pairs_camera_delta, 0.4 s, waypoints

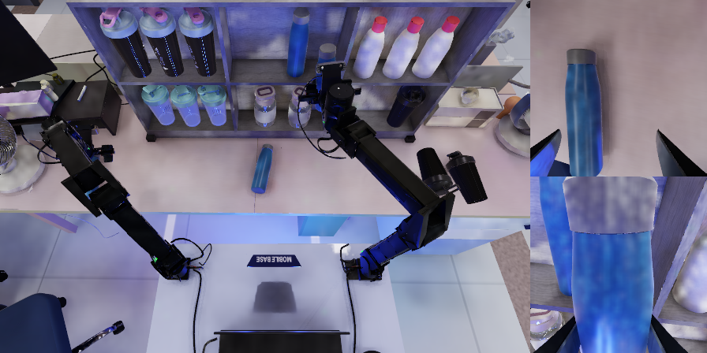R 175 -283 810, -1 -81 59, 99 -8 -9, 52. L -596 -56 981, -17 20 96, 97 -11 20, 84. Camera 952, -1 -47 -88

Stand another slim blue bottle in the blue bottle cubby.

R: position x=+0 y=-20 z=-25 rotation rx=+6.1 ry=-2.5 rz=+4.9 grip=-40 | L: position x=-24 y=+14 z=-3 rotation rx=-5.3 ry=+0.2 rz=-1.2 grip=+1
